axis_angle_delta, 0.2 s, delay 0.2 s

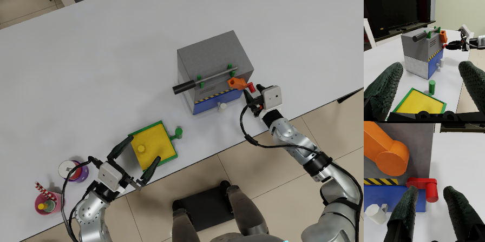R 413 -228 124, 95 4 -30, 5 -100 0, 34. L 320 131 236, 56 -83 -6, -83 -56 -1, 74. Camera 175 81 869, 28 -10 -96, -33 -94 0

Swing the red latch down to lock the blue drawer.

right position: 0.0 0.0 0.0; rotation: -0.63 0.65 0.42 0.1; gripper: 0.0
left position: 0.0 0.0 0.0; gripper: 7.4
